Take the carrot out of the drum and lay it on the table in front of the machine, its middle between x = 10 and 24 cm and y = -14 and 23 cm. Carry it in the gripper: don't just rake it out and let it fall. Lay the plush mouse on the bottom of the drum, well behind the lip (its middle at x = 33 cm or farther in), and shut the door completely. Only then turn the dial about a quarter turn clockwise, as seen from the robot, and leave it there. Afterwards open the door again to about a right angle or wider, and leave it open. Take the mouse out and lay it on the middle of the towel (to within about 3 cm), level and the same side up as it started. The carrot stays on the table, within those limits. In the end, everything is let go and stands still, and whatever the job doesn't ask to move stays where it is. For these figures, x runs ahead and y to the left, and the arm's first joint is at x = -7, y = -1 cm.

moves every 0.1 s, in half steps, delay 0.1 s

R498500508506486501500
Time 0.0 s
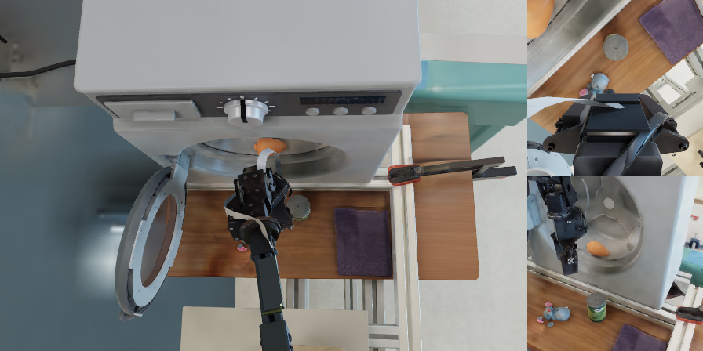C576 R486689271506599491427510567048

R494496522515468500500
R494494526520462500500
R493496523519464498500
R494496522519464498500
R494492522521462499500
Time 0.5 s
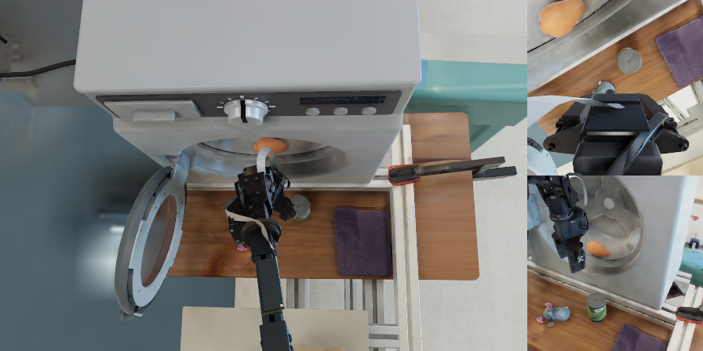C576 R486690275505600501415504553048

R494492522519462498500
R493492523519462498500
R494494522519462498500
R494494522519462498500
R493492523517464497500
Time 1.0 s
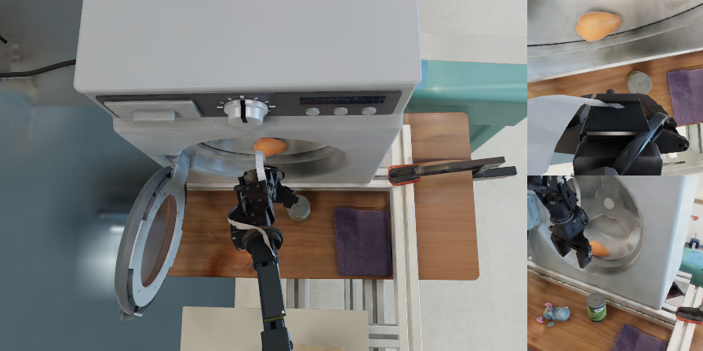C576 R486691279502598518402499519048

R493492523515464496500
R493492523515462496500
R493496523513464495500
R495496524511466494500
R495496524511464494500
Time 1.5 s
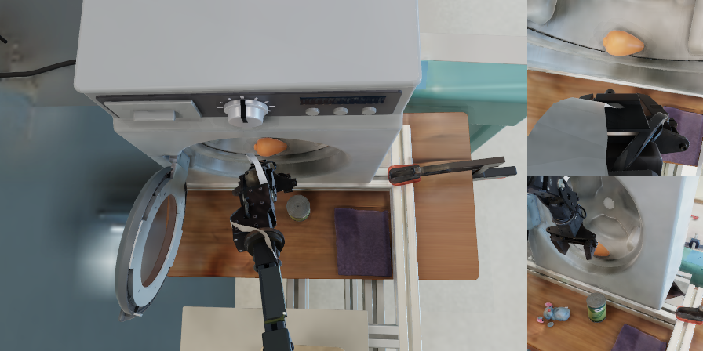C576 R485691284498595530401503485048

R495496524511464492500
R495498524509464491500
R494498526507464490500
R498498528507466490500
R496500527505464489500
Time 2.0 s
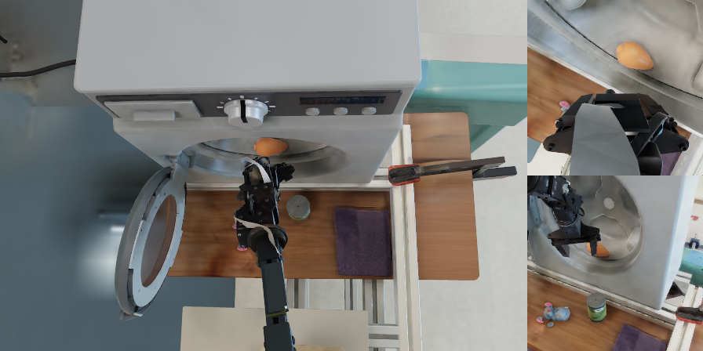C576 R485692287496594533412512454048

R496496531505464489500
R495496531503464488500
R497496530503466488500
R496496527503466488500
R497498525501464489500
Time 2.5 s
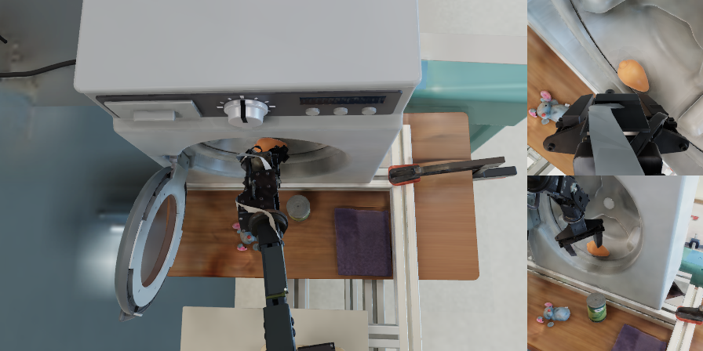C576 R485693292495594534433522429048

R494500526499464488500
R496500527501466487500
R496498527501464487500
R497498525501462487500
R498496528503466488500
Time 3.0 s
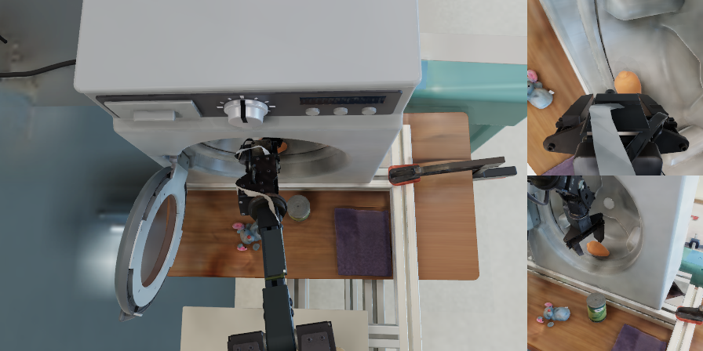C576 R485694297495595531462527412048

R497496525501472489500
R495496520502476492500
R497496521502476492500
R498498523502472490500
R498496523502476492500
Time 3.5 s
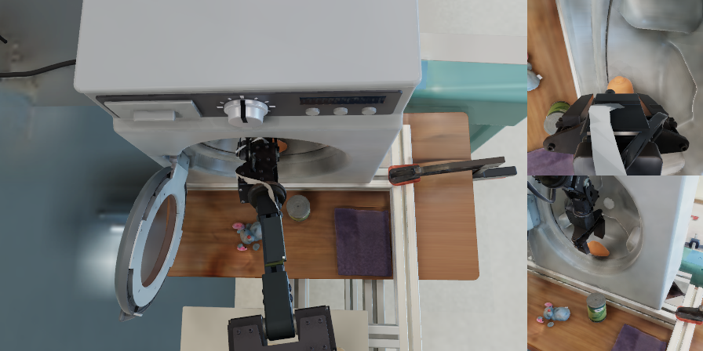C576 R485695301495596529486528405048

R498494514502488496500
R498494510504494497500
R498494510
R496492509
R497494507
R496492509
R496494509
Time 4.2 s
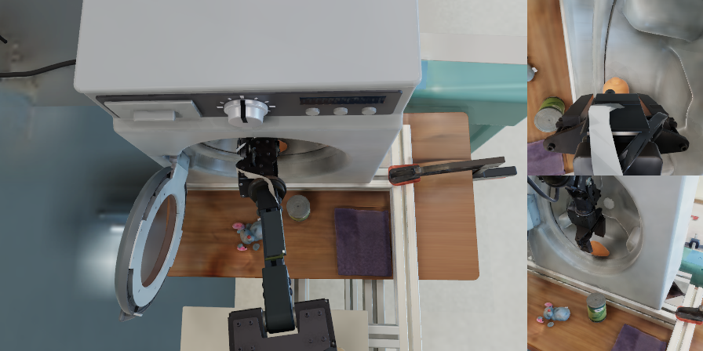C576 R485695302495596529493528404048

R497496505
hold
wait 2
R495516502505500503500
R491532505512500503500
R491540500501500503500
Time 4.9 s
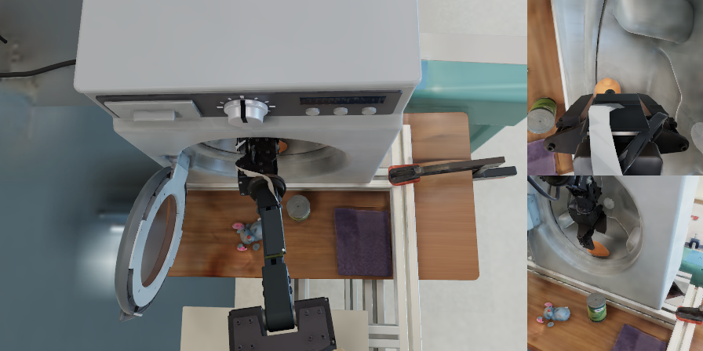C576 R485694305495594534494534406048

R494540495490502502500
R493532497490502502500
R492520498493502501500
R493510497496502503465
R495504497499500502465
